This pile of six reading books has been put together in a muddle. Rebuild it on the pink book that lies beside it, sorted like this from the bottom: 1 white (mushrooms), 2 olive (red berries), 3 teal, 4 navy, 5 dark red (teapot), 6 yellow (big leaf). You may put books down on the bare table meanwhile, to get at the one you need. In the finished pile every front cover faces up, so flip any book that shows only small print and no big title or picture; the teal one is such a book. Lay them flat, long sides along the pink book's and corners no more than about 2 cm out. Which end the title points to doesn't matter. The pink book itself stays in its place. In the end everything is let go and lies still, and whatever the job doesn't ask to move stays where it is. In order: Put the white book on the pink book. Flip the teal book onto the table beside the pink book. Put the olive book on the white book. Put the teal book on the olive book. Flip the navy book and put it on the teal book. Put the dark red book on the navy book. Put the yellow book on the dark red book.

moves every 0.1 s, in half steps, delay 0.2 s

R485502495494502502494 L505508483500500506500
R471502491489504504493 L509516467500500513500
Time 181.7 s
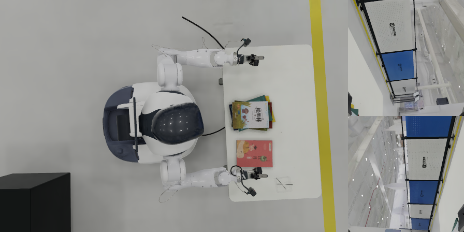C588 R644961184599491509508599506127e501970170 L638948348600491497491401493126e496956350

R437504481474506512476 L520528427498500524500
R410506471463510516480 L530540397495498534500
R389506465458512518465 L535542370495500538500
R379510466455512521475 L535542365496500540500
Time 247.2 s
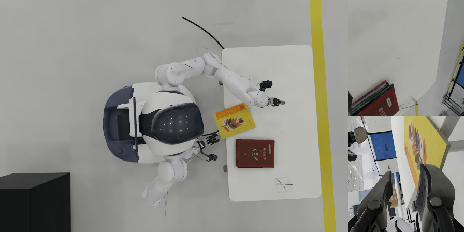C588 R579993237590521539481598492026e476954153 L658968286567574496574433495125e555935337

hold
R496510501503500497500
R494518500505500492500
R486542503508498482500
R483558506511498472500
R500558511506500481500
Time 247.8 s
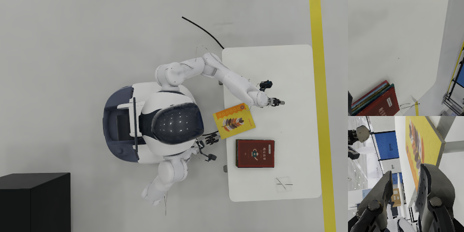C588 R578995238591511540489599497026e477956156 L658969286567574496574433495125e555935337

R521542516503500490500
R542512521504500492500
R549504522
R540498515
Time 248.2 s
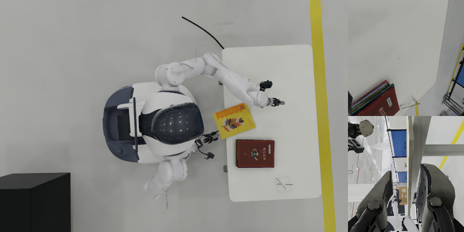C588 R580999241591500541499600500026e479961163 L658969286567574496574433495125e555935337

R527498509
R514500503500500500475
R507500502500500500475
R504500500500500500487
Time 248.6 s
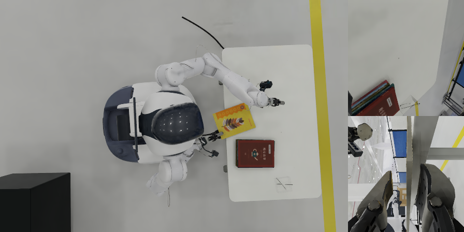C588 R586999243591500541500600500014e482964166 L658969286567574496574433495125e555935337

R505500502
R504484500
R504468500
R504428499
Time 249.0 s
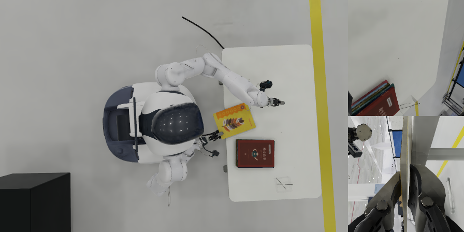C588 R587999244591501541499600500006e482964165 L658969286567574496574433495125e555935337

R507400495
R524412457503512497496
R541442416502522499496
R554472386498528501496
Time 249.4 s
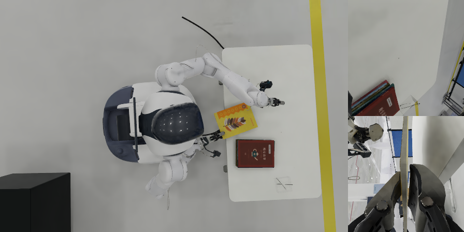C588 R588989241592500538499600501006e481961161 L658969286567574496574433495125e555935337

R557478378500530500496e490490491
R560488380501530502496e493494494
R559490384499526503496
R557490396499520503496
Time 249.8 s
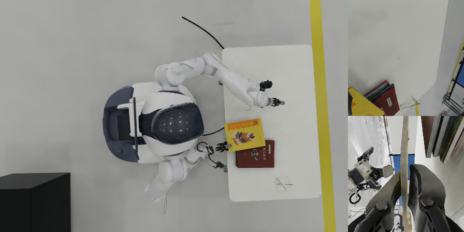C588 R599986218598504519496600501006e480958157 L658969286567574496574433495125e555935337

R556488404499518503496
R543490433499512503496
R530490455498508501496
R516492479
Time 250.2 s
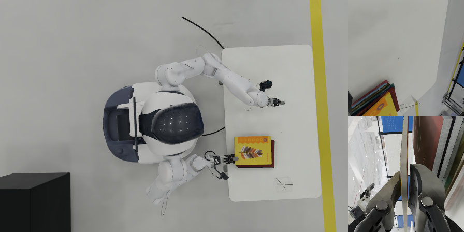C588 R609986200600508506492600501006e482957155 L658969286567574496574433495125e555935337

R507492491
R503494497
R503494497
R503494497
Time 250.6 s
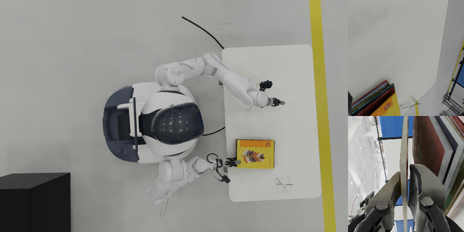C588 R610986198600508505492600500006e483957154 L658969286567574496574433495125e555935337

R503494497
R502496499
R502496499
hold
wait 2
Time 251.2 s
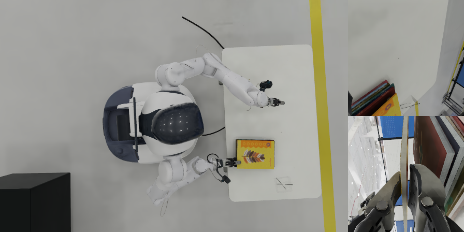C588 R611985197600507505493600500006e483957154 L658969286567574496574433495125e555935337

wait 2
R498508501
R499514503
R499522503
R497522503
R499512503501500508514
R499502503500500513505
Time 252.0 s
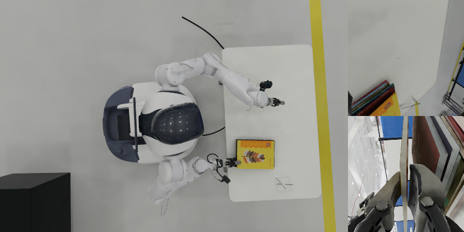C588 R611988197600507505493600500006e483958154 L658969286567574496574433495125e555935337

R503486501498502524523
R502484499499504537518
R507474502499504539532
R511476502499504539522
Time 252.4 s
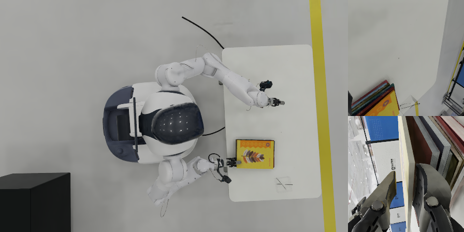C588 R611988197597526503474597501029e485958154 L658969286567574496574433495125e555935337

R515480501499504539533
R517482500501506538522
R525484499501506538533
R534486500499506539523
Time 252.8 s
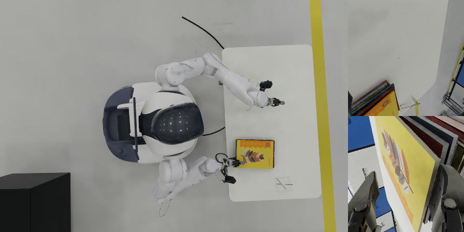C588 R612986197584554500446584501068e492962157 L658969286567574496574433495125e555935337

R516486498501504525519
R494484500502502512508e529502502
R456488491500502494500e463462430
R436480483497500474500
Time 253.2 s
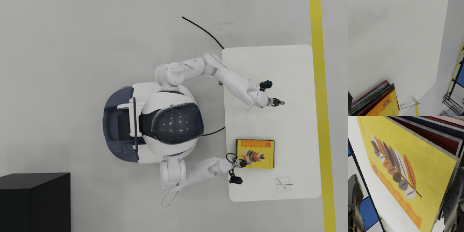C588 R614984197571570498430571504095e498966163 L658969286567574496574433495125e555935337

R411490484494496466500
R405492480495496463500
R422502486497496475500
R445510489498498488500
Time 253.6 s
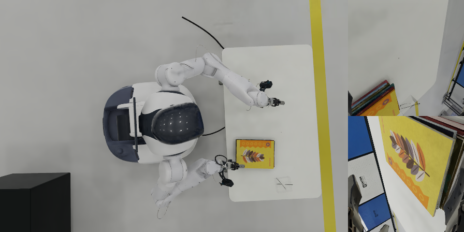C588 R602977193588547496453588503095e485954150 L658969286567574496574433495125e555935337

R472508493
R487510499
R496506501
R498506501
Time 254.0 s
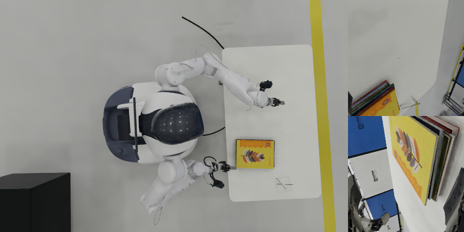C588 R595977191591542497458591503095e475944145 L658969286567574496574433495125e555935337

R498506501
R498506501
R498504501
R498504501
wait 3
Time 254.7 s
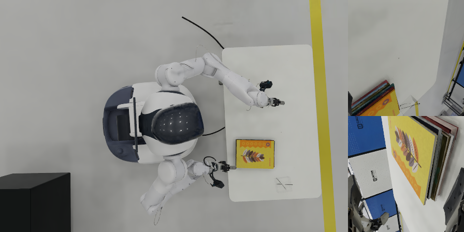C588 R595978192591542497458591502095e475944145 L658969286567574496574433495125e555935337

hold
hold
hold
hold
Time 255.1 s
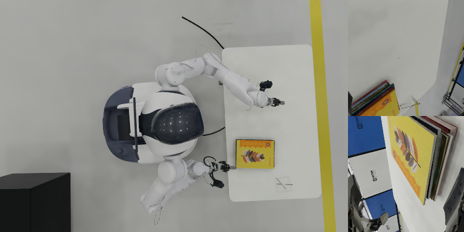C588 R595978192591542497458591502095e475944145 L658969286567574496574433495125e555935337

hold
hold
hold
hold
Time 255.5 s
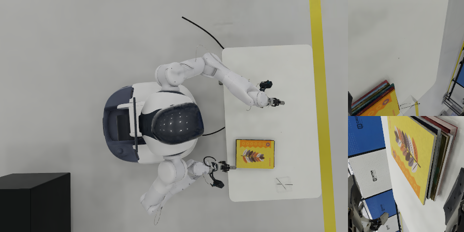C588 R595978192591542497458591502095e475944145 L658969286567574496574433495125e555935337

hold
hold
hold
hold
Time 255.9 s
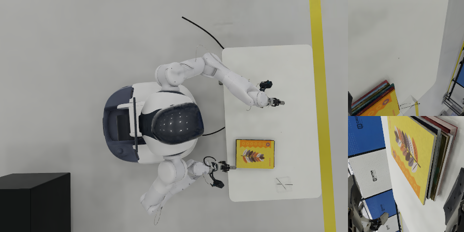C588 R595978192591542497458591502095e475944145 L658969286567574496574433495125e555935337

done
